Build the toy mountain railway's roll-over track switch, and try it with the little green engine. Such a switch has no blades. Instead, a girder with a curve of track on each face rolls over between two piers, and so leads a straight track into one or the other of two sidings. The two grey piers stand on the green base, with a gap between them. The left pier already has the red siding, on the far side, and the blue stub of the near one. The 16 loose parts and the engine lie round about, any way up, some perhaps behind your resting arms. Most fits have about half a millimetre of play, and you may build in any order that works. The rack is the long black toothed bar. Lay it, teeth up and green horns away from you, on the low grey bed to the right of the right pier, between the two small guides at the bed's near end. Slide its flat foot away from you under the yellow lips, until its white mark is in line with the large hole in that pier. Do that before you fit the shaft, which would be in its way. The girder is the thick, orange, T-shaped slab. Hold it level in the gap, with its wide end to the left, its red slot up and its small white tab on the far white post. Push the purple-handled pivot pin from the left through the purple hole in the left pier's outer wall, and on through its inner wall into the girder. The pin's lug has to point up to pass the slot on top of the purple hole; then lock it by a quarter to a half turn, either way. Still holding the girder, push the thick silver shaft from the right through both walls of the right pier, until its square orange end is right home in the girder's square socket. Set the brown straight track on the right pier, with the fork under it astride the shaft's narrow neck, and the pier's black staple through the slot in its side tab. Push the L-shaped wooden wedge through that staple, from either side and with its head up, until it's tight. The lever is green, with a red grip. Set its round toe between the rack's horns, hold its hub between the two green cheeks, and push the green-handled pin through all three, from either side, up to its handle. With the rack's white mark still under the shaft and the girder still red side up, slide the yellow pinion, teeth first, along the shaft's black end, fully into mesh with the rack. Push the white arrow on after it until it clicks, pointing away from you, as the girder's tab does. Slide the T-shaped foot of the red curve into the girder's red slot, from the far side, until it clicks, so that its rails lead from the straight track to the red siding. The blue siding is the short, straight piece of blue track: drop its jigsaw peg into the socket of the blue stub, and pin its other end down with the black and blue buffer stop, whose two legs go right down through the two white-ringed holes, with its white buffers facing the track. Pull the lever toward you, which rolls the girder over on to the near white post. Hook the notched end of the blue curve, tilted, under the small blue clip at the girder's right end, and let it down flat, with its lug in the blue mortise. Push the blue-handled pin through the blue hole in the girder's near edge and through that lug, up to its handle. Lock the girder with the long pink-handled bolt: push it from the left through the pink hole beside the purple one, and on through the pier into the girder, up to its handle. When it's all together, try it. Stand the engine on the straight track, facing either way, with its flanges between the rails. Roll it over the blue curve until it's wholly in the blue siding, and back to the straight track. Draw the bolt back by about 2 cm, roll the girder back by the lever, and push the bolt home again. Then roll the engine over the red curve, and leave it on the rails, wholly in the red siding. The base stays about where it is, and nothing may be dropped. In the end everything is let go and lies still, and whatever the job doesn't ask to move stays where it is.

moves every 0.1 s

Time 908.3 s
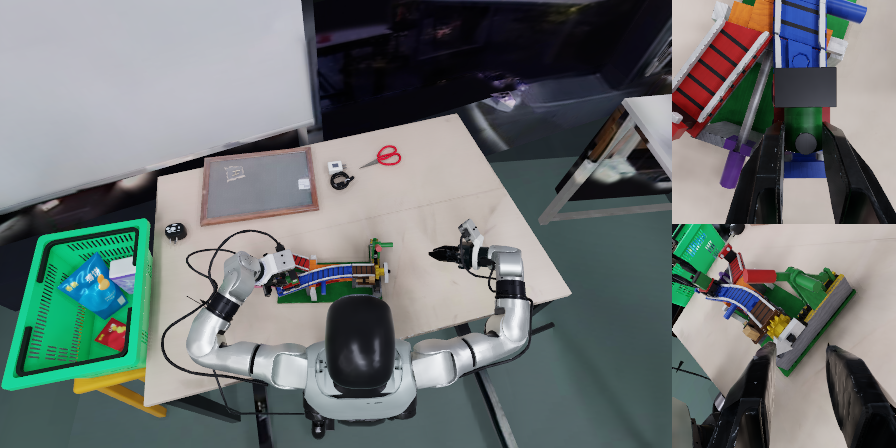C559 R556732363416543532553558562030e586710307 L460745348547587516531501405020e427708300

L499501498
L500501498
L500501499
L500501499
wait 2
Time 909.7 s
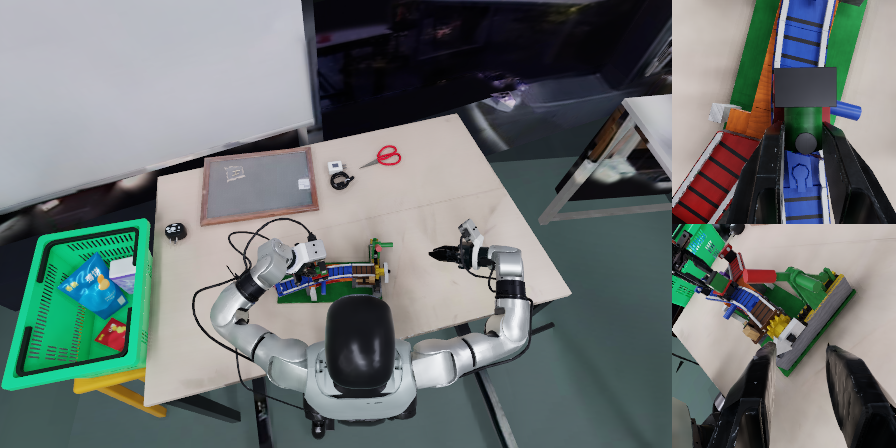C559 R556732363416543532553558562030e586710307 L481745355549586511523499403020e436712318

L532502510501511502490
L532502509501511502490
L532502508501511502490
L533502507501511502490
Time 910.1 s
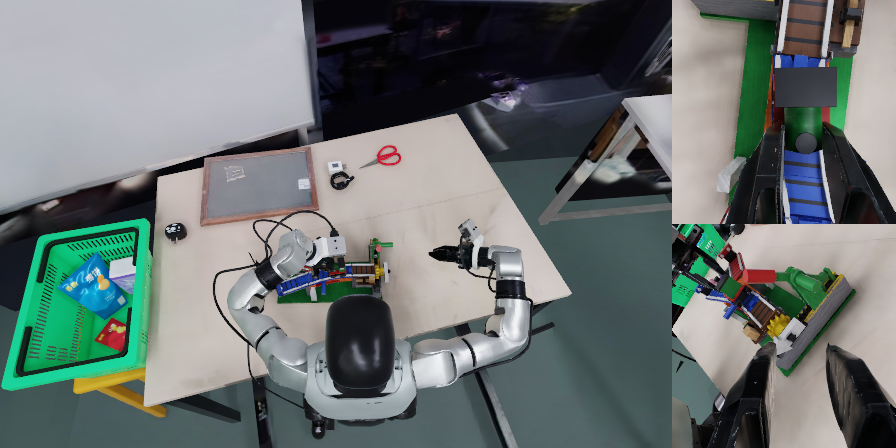C559 R556732363416543532553558562030e586710307 L493745358550586504509500400020e444712326

L520501504501508502490
L517501503501506502490
L519501502500505501490
L521501503501505501490
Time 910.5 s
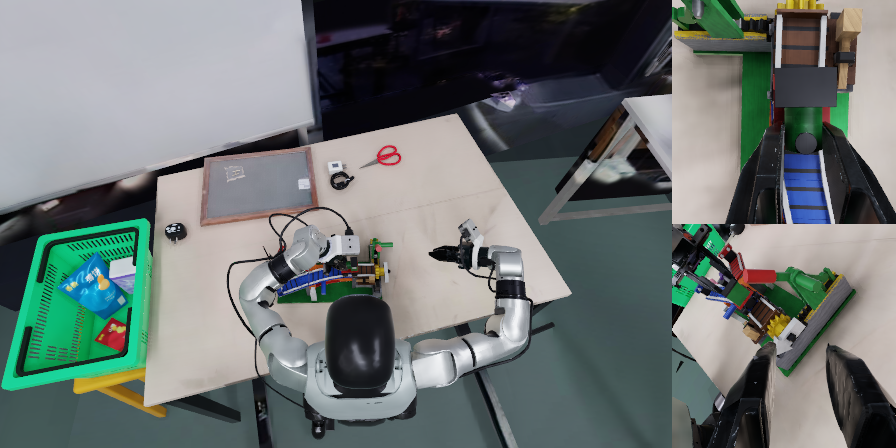C559 R556732363416543532553558562030e586710307 L501745359550587500502499400020e450712330

L514501502501503501490
L511501502
L511501501
L510501501
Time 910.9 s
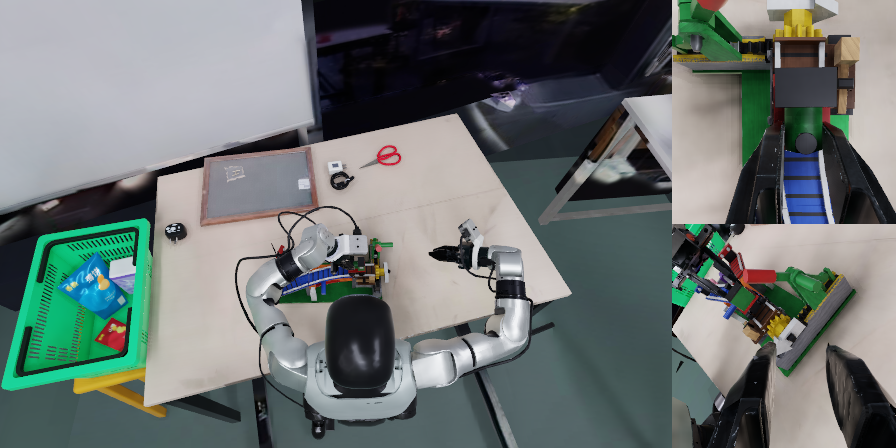C559 R556732363416543532553558562030e586710307 L505745359550587499500499400020e454712332

L509501501
L510501502
L508501501
L509501501
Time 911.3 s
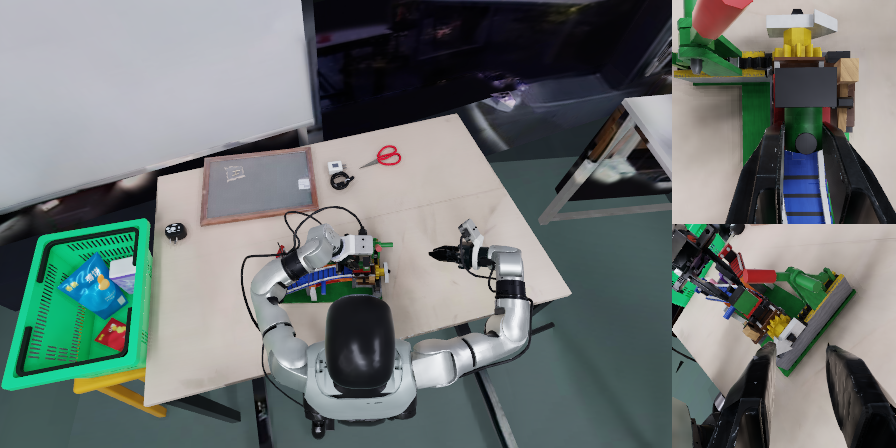C559 R556732363416543532553558562030e586710307 L508745359550586499499500400020e456712333

L505501501
L502501501
hold
hold
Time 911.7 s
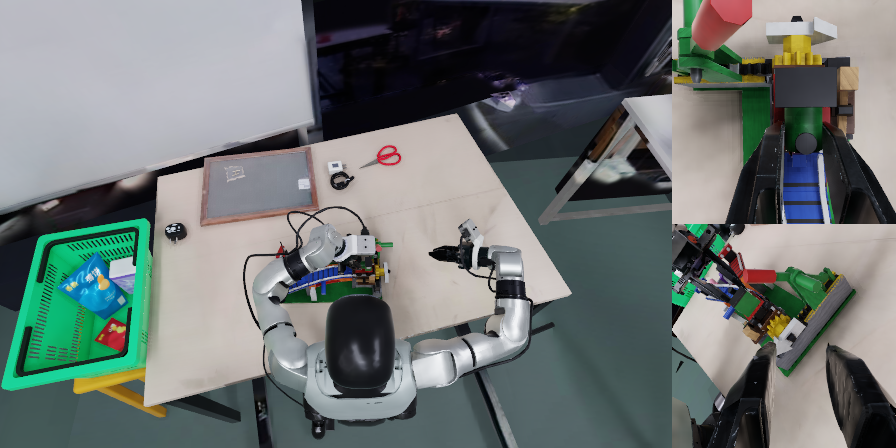C559 R556732363416543532553558562030e586710307 L509745359550586499498500400020e457712333

L500501501500500501516
L500501501500500501516
L501499501501500501513
L502497502
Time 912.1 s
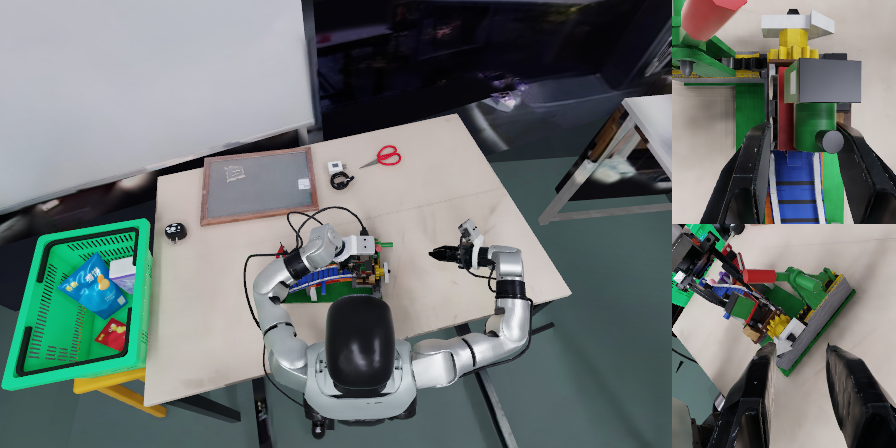C559 R556732363416543532553558562030e586710307 L509746358549587497499497400035e457712333

L501497503503501500500
L501497504503500500500
L501497503
L501498501
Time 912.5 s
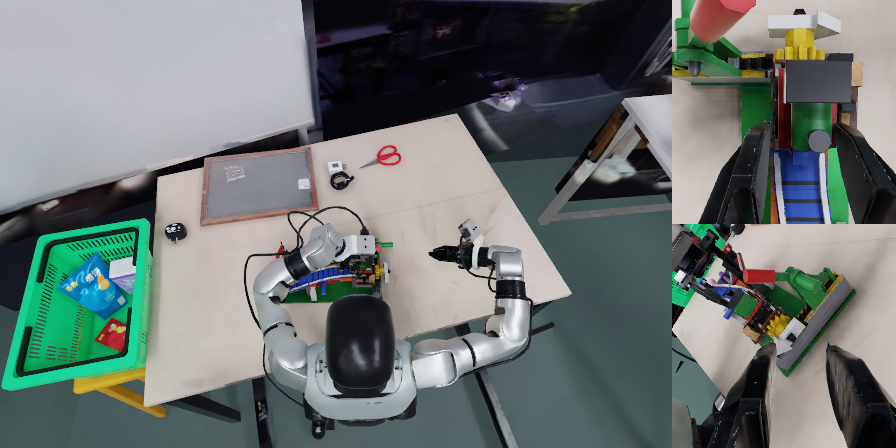C559 R556732363416543532553558562030e586710307 L509746359549587499500499400035e458712334

hold
hold
hold
hold
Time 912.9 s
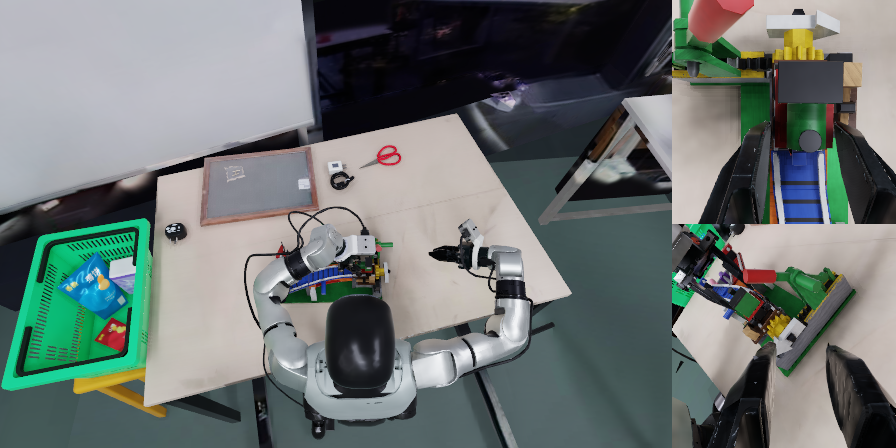C559 R556732363416543532553558562030e586710307 L509746359549587499500499400035e458712334

hold
L497490500
L493481500501501499500
L487481498498498496500
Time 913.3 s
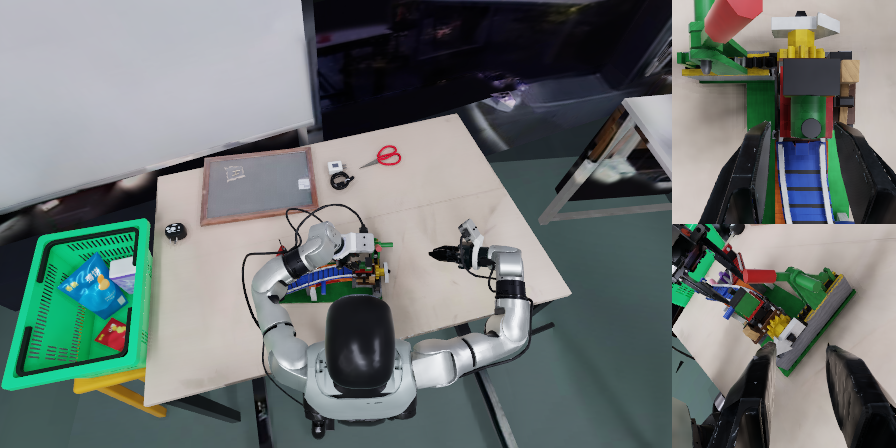C559 R556732363416543532553558562030e586710307 L507742360549587501500501400035e456711333

L483486495495494492500
L475491488491487485500
L468493483488482479500
L462492477487478474500
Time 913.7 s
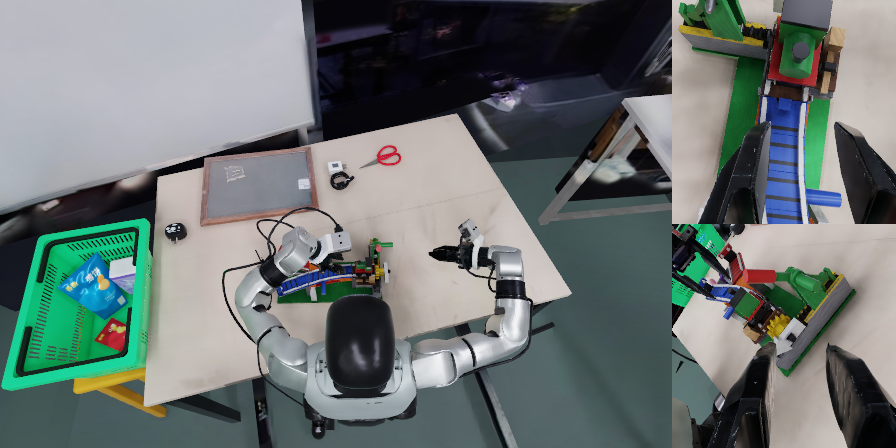C559 R556732363416543532553558562030e586710307 L497741356563578501518487402035e445716325

L460489473487477472500
L457487470488476472500
L454484469489475472500
L452484469490475472490e476514428
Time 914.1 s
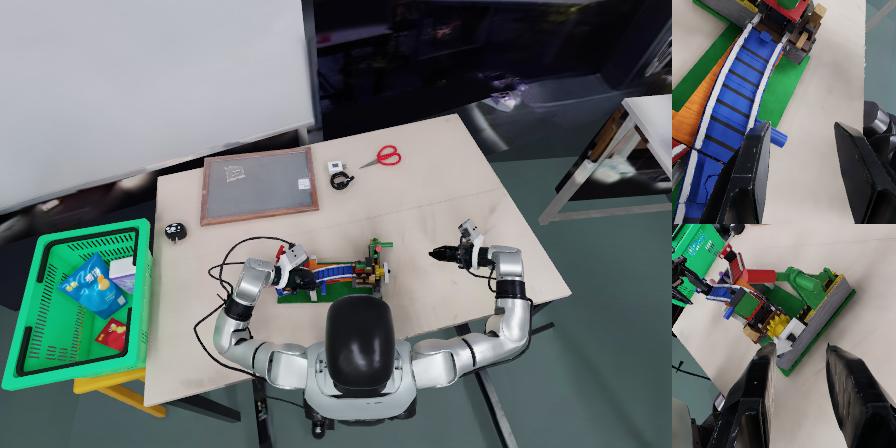C559 R556732363416543532553558562030e586710307 L480741344582555512540459418033e434727304

L450484469490475472490e484508427
L452485472491475472495
L452487475491474471500
L453493479490474472500
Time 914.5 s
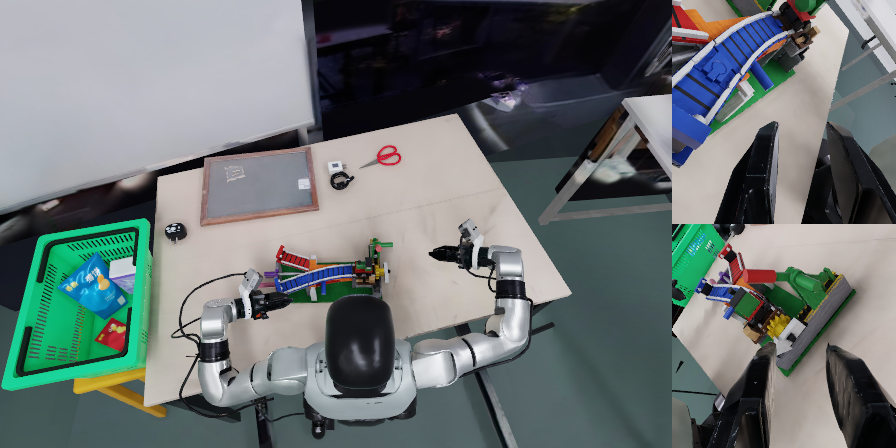C559 R556732363416543532553558562030e586710307 L463739333589530535546433441026e431730281

L454497482489474473500
L459504489487475473500
L462509494486475472500e505498481
L468516505485475472500e505503492
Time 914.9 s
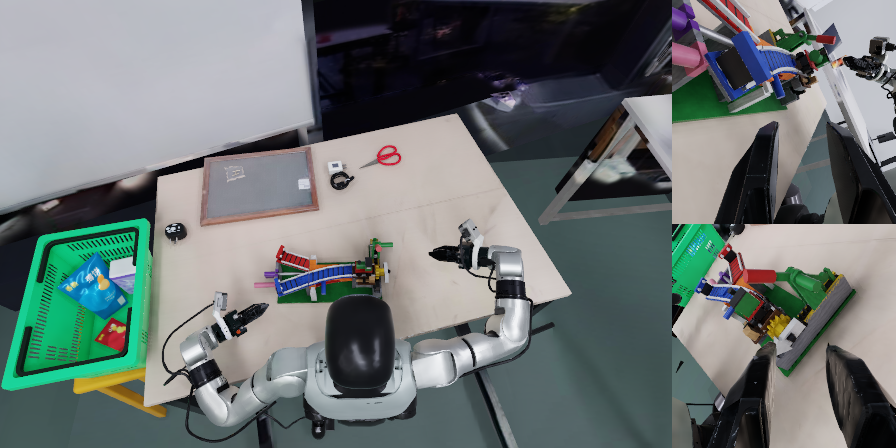C559 R556732363416543532553558562030e586710307 L449741331579510560536413466026e435733273

L473521513485474472500
L482524522486477473500
L488527525486479475500
L493524525488484481500
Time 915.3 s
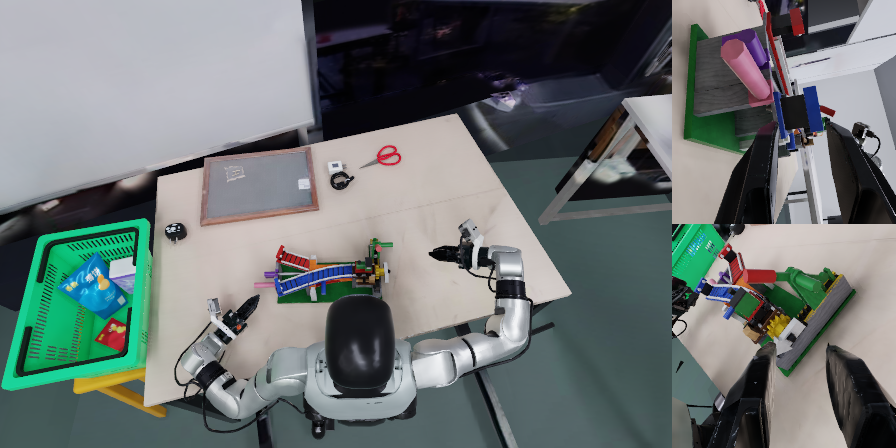C559 R556732363416543532553558562030e586710307 L443749340560498580514402487026e439739277

L496521521490487485500e508510510
L498516516492491489500e503504505
L499513515495492490500
L500507508497496494500
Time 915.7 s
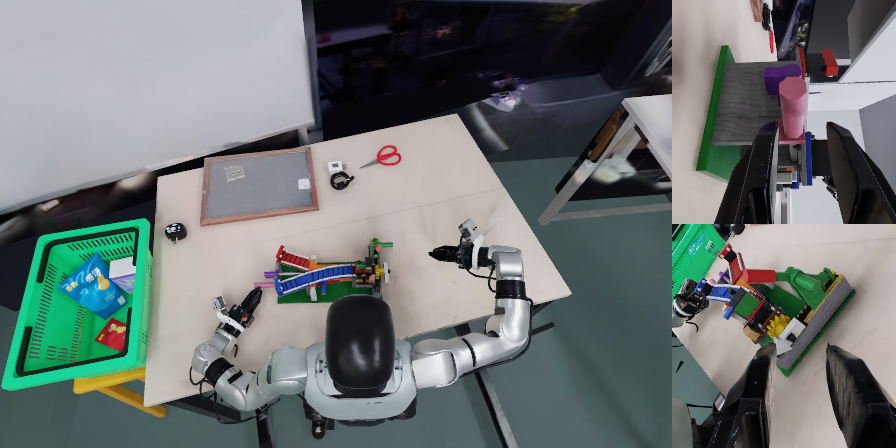C559 R556732363416543532553558562030e586710307 L443755348550498587502400497026e441743281

L500504501498498497500
L500501497
L500499497
L500499497
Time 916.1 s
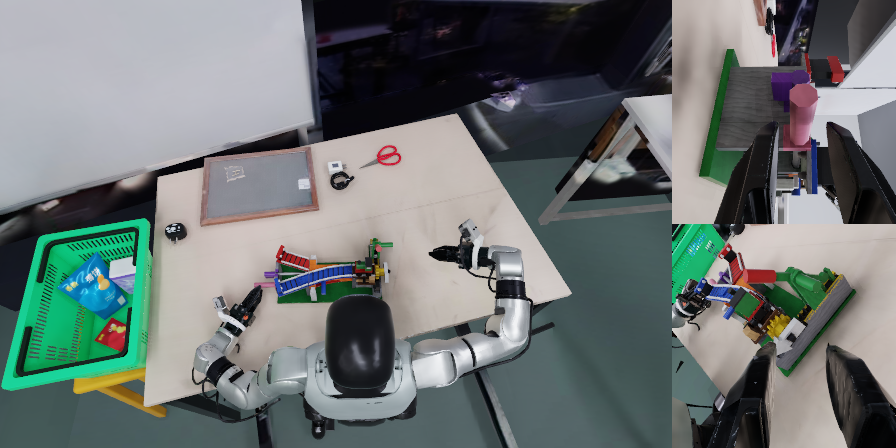C559 R556732363416543532553558562030e586710307 L443756348549499587501400498026e442743282

L500499497
L501500497
hold
hold
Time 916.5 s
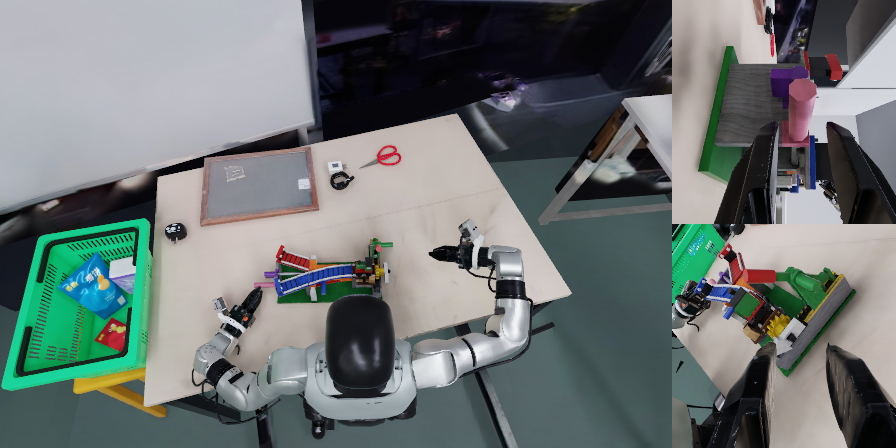C559 R556732363416543532553558562030e586710307 L443756348549498587500400498026e442743281

hold
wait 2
L502500505
L504500509
L506499510
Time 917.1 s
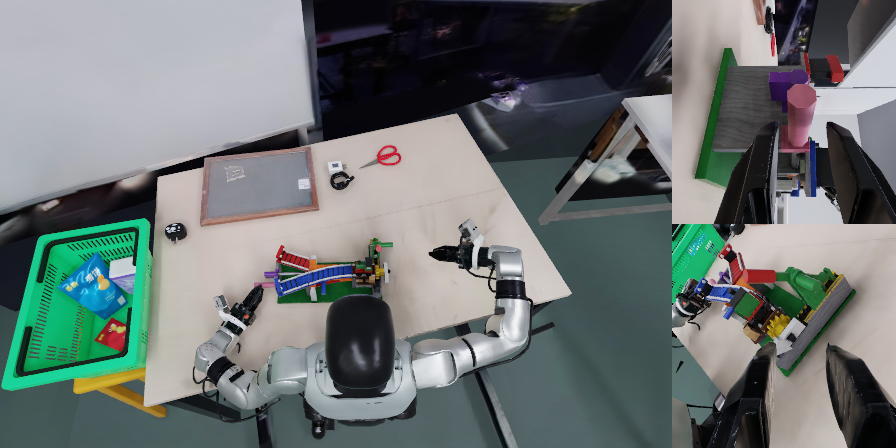C559 R556732363416543532553558562030e586710307 L444756349549499587501400498026e442743282

L506500509500501500500
L504500506e498498500
L503500506e497497500
L503501506
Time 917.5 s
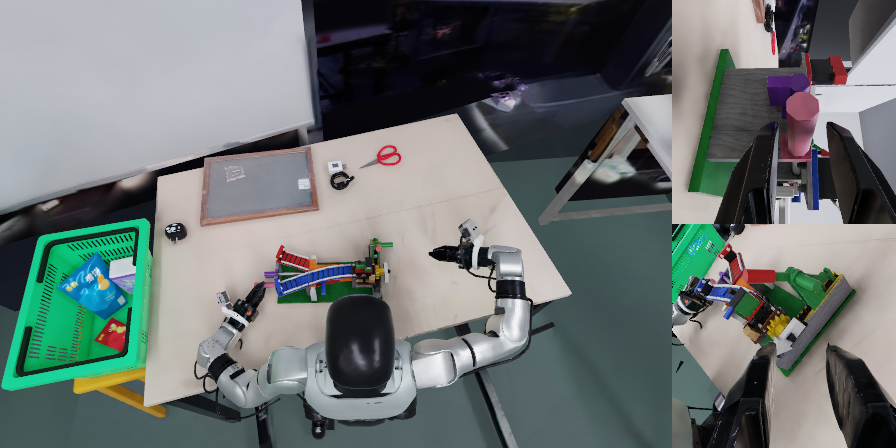C559 R556732363416543532553558562030e586710307 L445756351550499586502400498026e442743283

L504500506
L503500506
L503500505
L502500503
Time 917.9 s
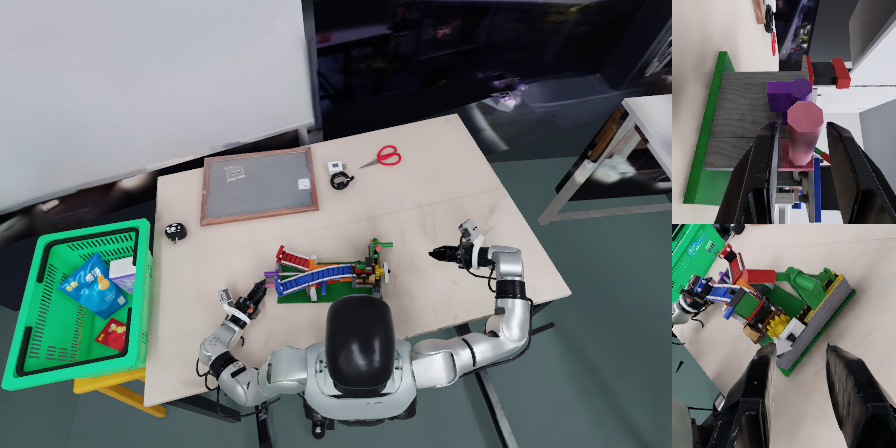C559 R556732363416543532553558562030e586710307 L446756353550499587502400498026e442743284

L501500502
hold
hold
L501500501501499499474
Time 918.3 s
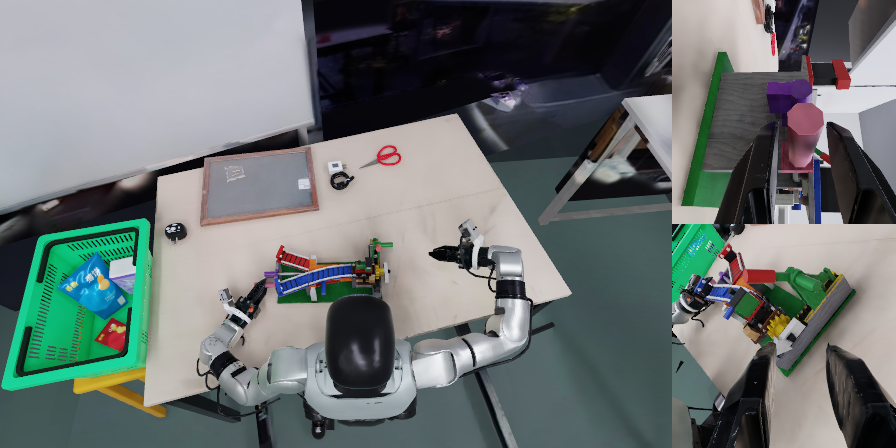C559 R556732363416543532553558562030e586710307 L446756353550499587502400498026e442743284

L501500501500499500474
L500500500500500500488
L500499500500500500488
L500499500501500500488
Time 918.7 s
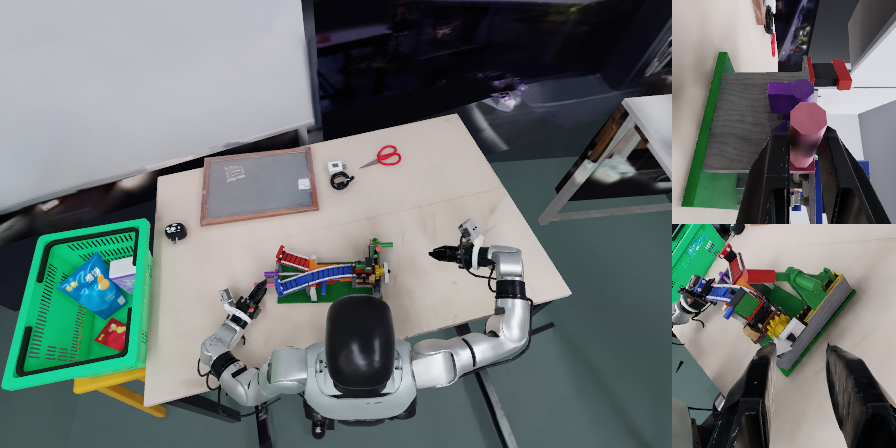C559 R556732363416543532553558562030e586710307 L446756353550499587501400498014e442744284

hold
hold
hold
hold
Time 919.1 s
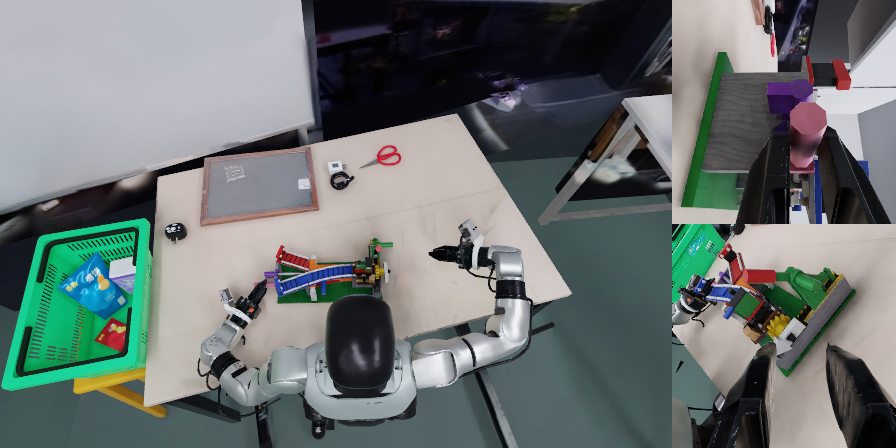C559 R556732363416543532553558562030e586710307 L446756353550499587501400498014e442744284

L496500500
L493500500
L491500501
L491500501
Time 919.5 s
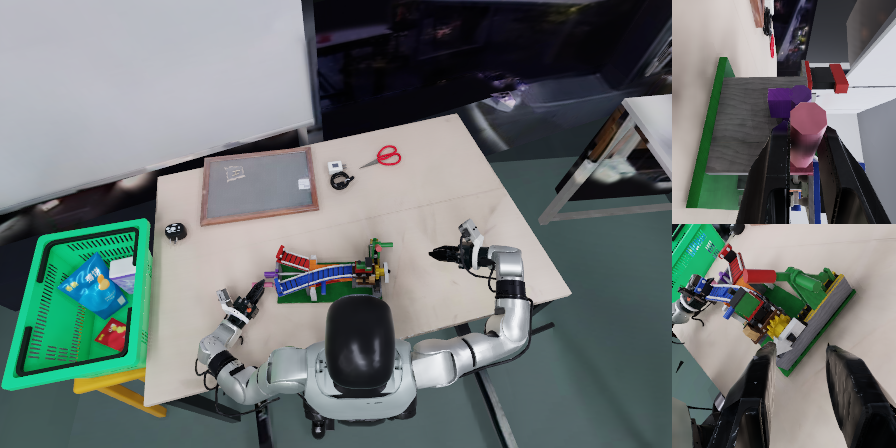C559 R556732363416543532553558562030e586710307 L445756353550498587501400497014e441743284

L491500501
L490500500
L491500500
L494500500
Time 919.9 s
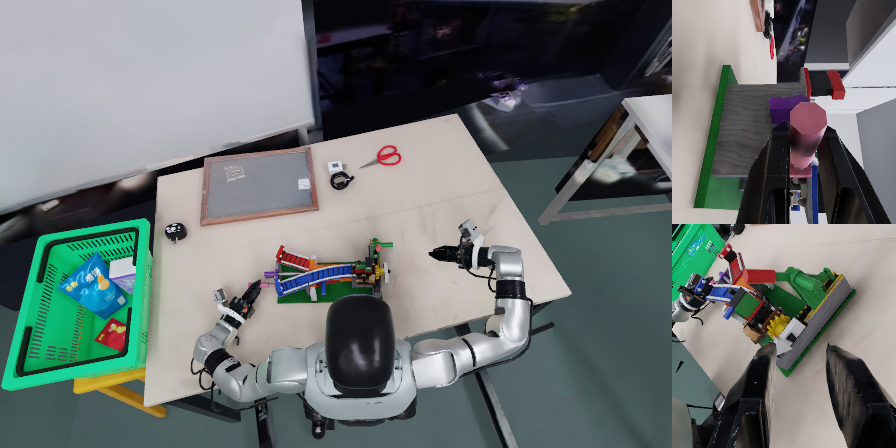C559 R556732363416543532553558562030e586710307 L442756353550498587501400497014e439741286

L497500501
L498500501
hold
hold
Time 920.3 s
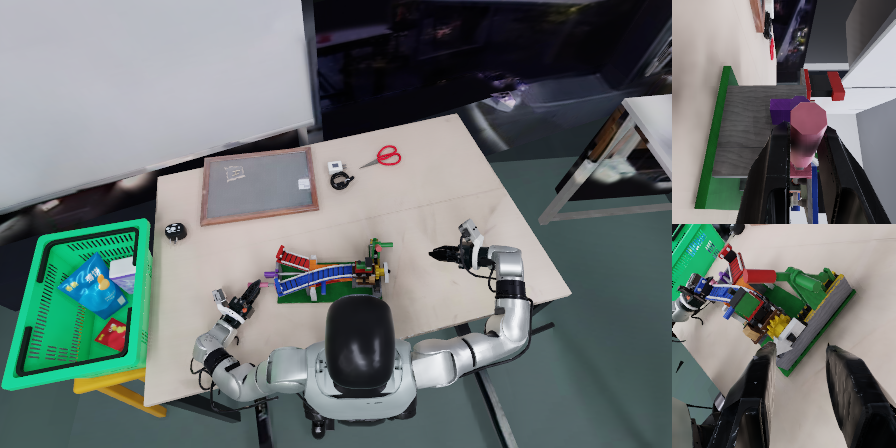C559 R556732363416543532553558562030e586711307 L441756353550498587501400497014e439741286

hold
hold
R493501501508502499500
R487502502515503498500
R473499503527502497500
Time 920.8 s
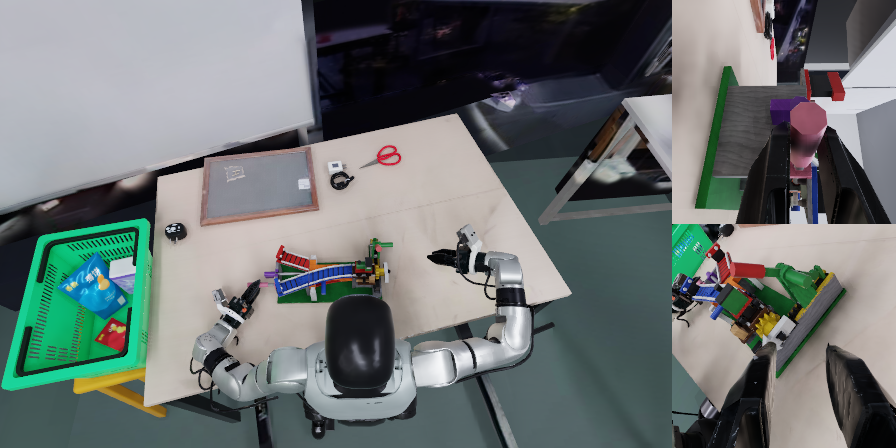C559 R555735363418543539557551564030e586714302 L441756353550498587501400498014e439740286

R465493506536503497500
R462492506542504496500
R461488507546505496500
R463490507547506494500
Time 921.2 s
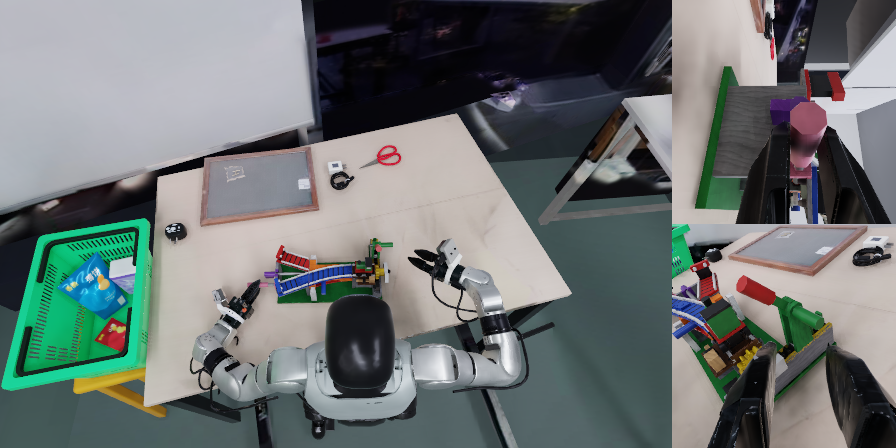C559 R543737365423523560564518575030e584728293 L441756353550498587501400498014e439740286

R463492505546506493500
R466496502541505493500
R468498500536504493500
R472501498530503494500
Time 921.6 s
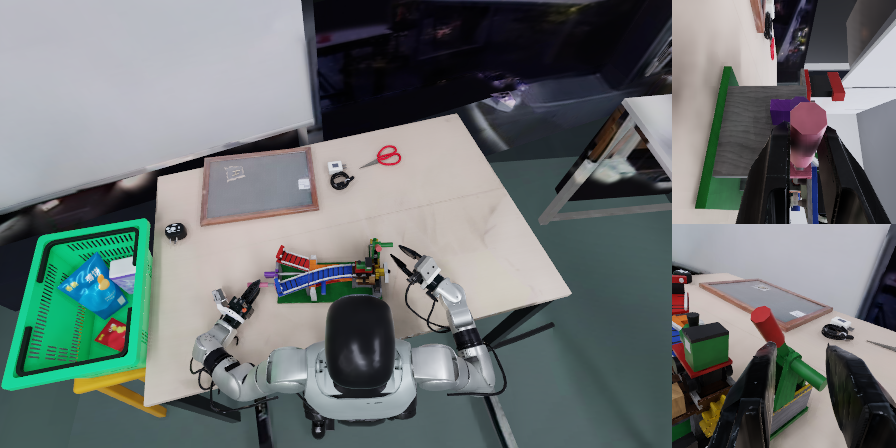C559 R533735366429499570569482570030e575740289 L441756353550498587501400498014e439740286

R475504498525503495500
R478503497521502496500
R480502497518501496500
R486501496511500498500
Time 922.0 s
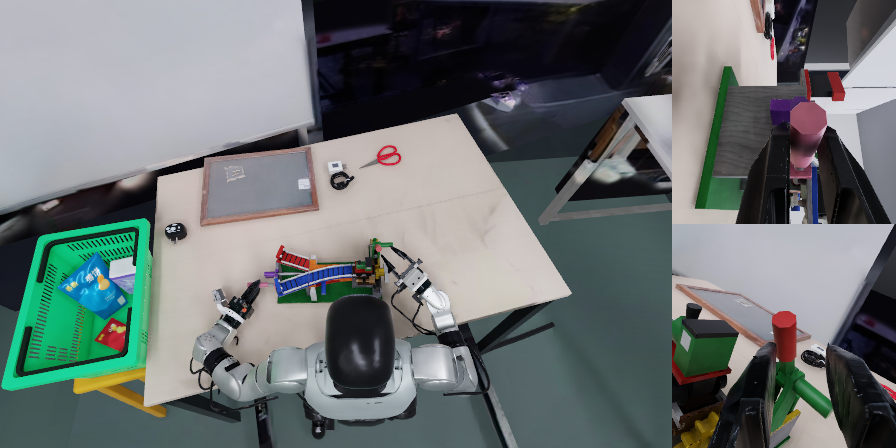C559 R527737367432484572571461559030e567745290 L441756353550498587501400498014e439740286

R490500496505499499500
R493499496
R493499497
R493499497
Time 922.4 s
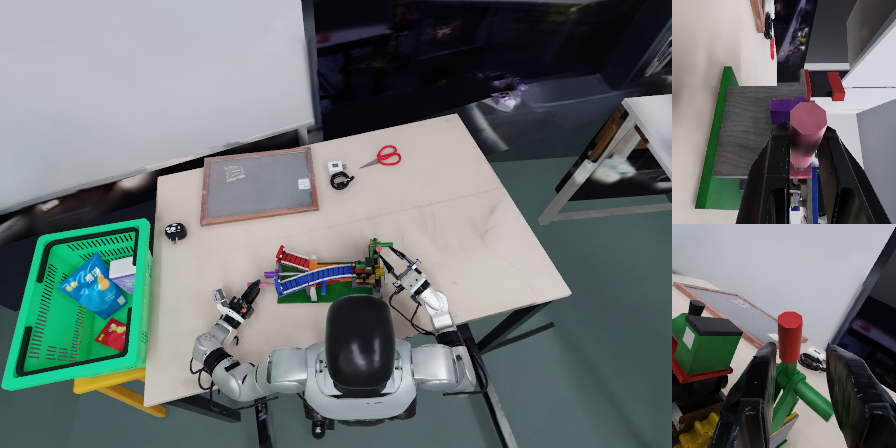C559 R526737367433482572571458556030e566746290 L441756353550498587501400498014e439740286

R493499497
R495498497
R496498498
R498498498
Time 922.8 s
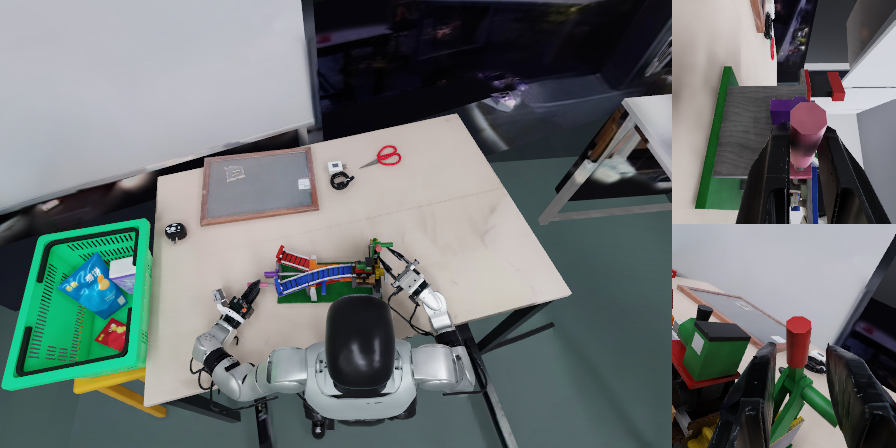C559 R525737366432482571570458557030e566746290 L441756353550498587501400498014e439740286

hold
hold
hold
hold
R496499504
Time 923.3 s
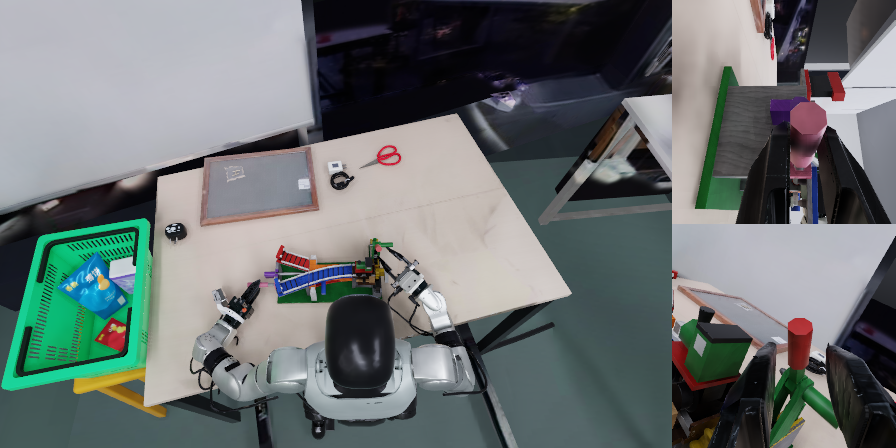C559 R525737366432482571570458557030e566746290 L441756353550498587501400498014e439740286

R493498507
R492498508501500500500
R495501506
R497503506
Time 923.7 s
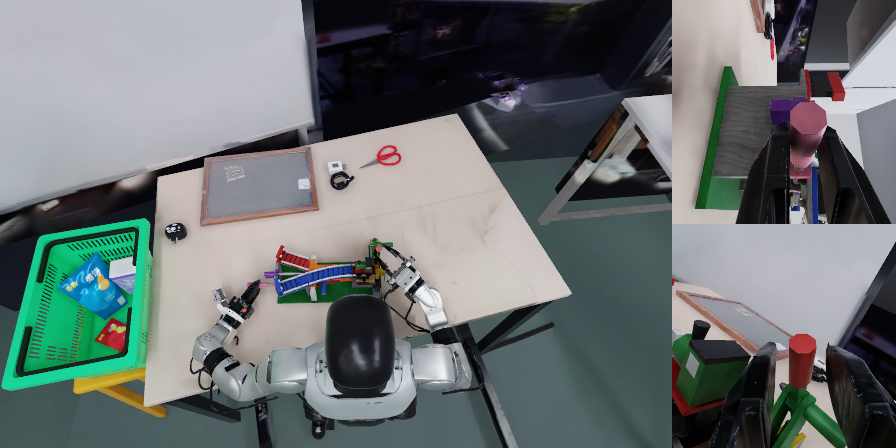C559 R522736368431480570570458557030e565747293 L441756353550498587501400498014e439740286

R496502506
R495501507
R496502507
R498502506
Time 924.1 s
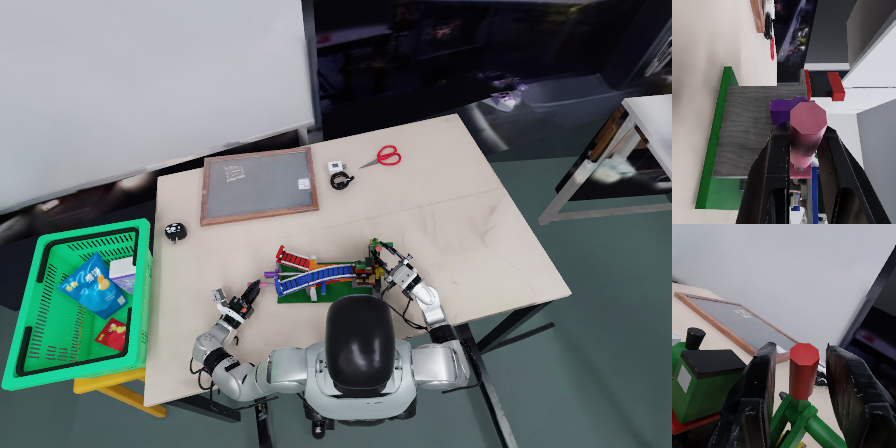C559 R521735369431480570570457557030e564747294 L441756353550498587501400498014e439740286

R498503505
R498502504
R499502504
R500503503
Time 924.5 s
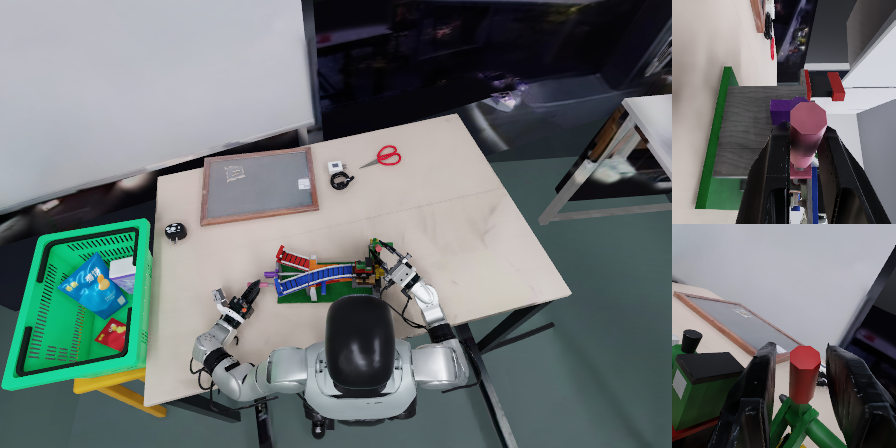C559 R520735370431480570570457557030e563747295 L441756353550498587501400498014e439740286

R500502503
R500502502
R500502502499501500495
R500502502499501500495
R500502501499501500495
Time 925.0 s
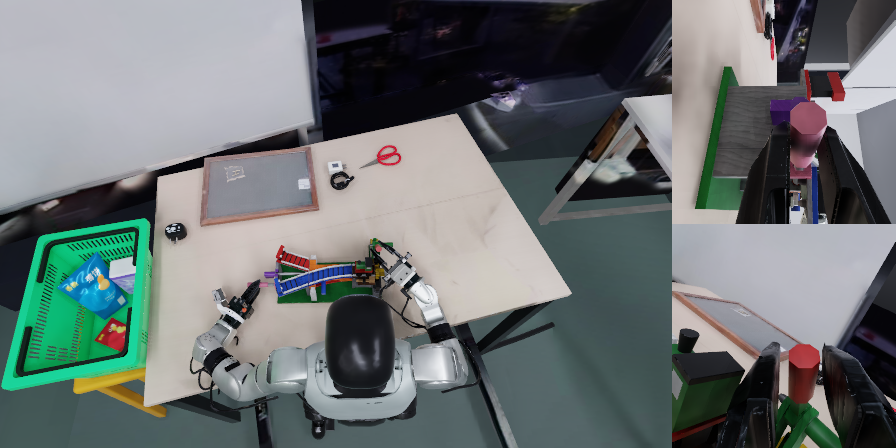C559 R520735370432480571571458557025e563747295 L441756353550498587501400498014e439740286

R500501501500500500495
R500500500500500500495
R500500500500500500495
R500499499500500500495
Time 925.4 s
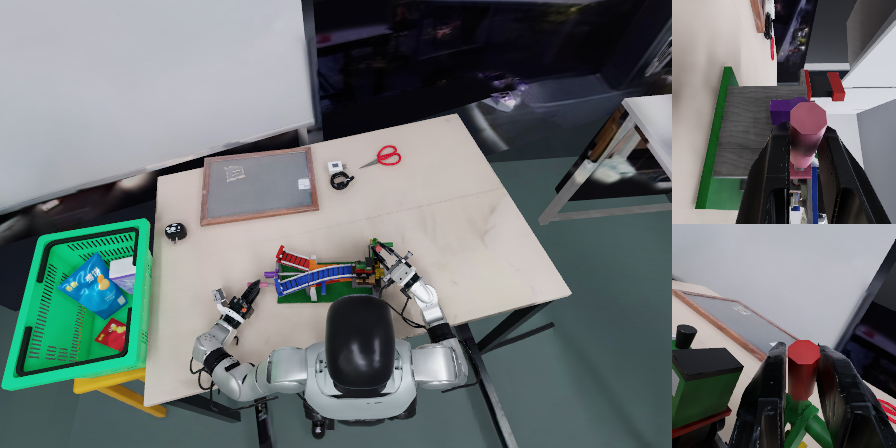C559 R520736371432481571571458557019e563747295 L441756353550498587501400498014e439740286

R500499499500500500495
R500499499500500500495
R500499499501500500495
R500499499501500500495
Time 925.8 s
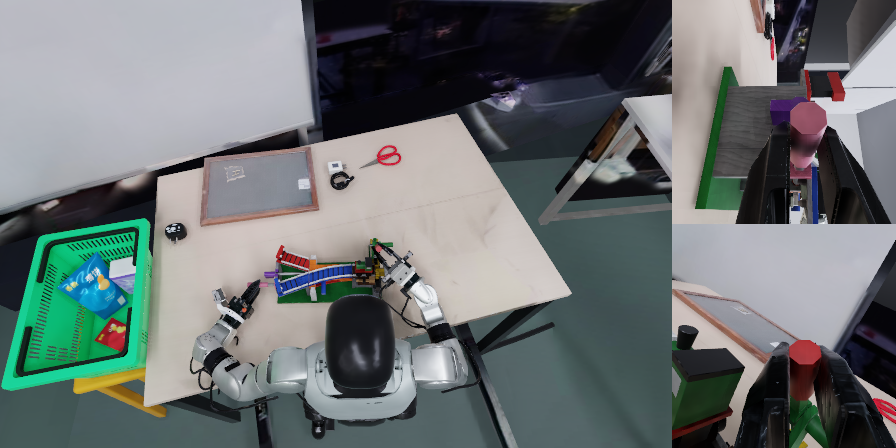C559 R520736371432481571571458557015e563747295 L441756353550498587501400498014e439740286

R500499500500500500495
R500500500500500500508
hold
hold
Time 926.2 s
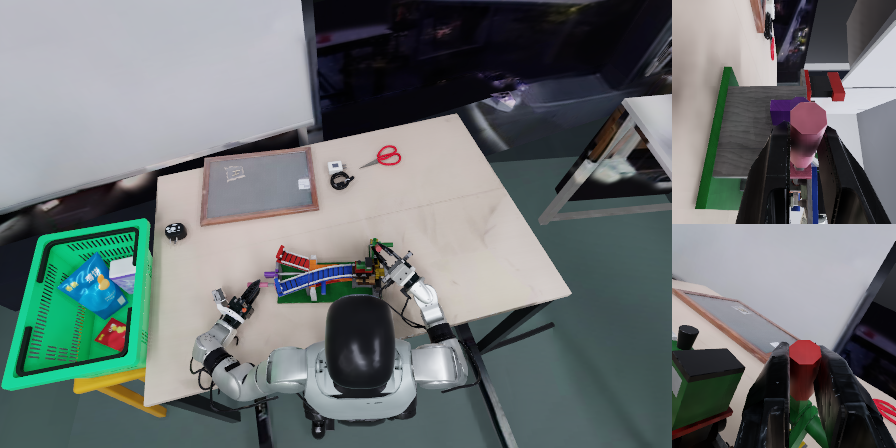C559 R520736371432481571571458557015e563747295 L441756353550498587501400498014e439740286

hold
R500499501498500500500
R500499502497499500500
R500498502495499500500
R500498502495499500500
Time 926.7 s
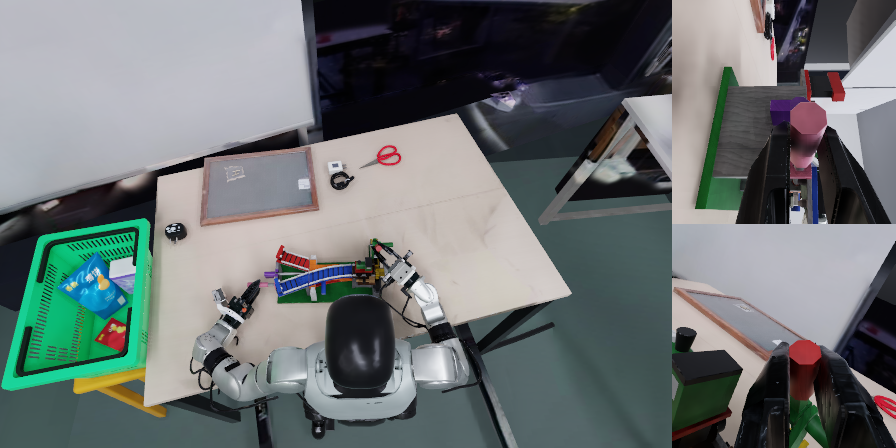C559 R520736371432484571570460558015e564747295 L441756353550498587501400498014e439740286

R500497503493499500500
R500497505491500500500
R499497506490500500500
R499497506490500500500
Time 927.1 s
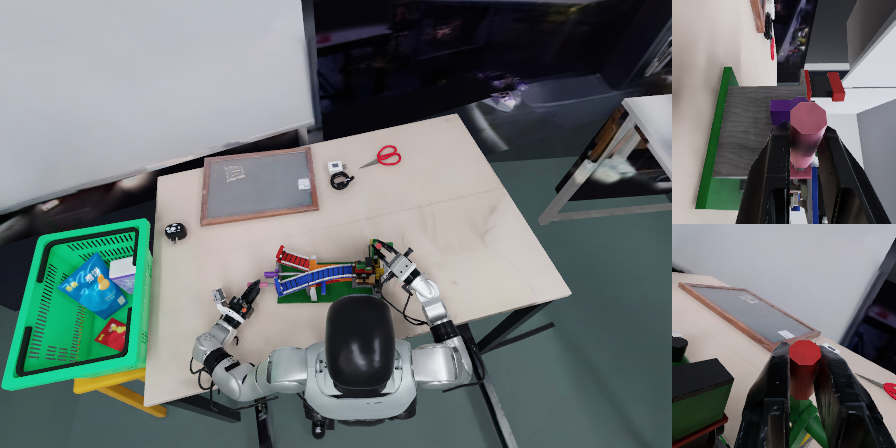C559 R520735372431490572570465562015e565746296 L441756353550498587501400498014e439740286

R500497505489500500500
R500497505489500500500
R500498505489500501500
R500498506489500501500
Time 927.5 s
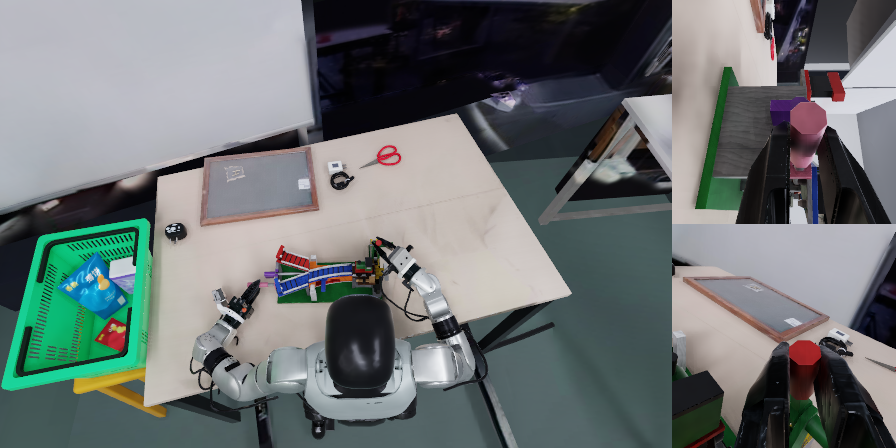C559 R520735374432501573570474566015e567744299 L441756353550498587501400498014e439740286

R500498505489500500500
R500498505489500500500
R500499505490500500500
R500499506490500501500
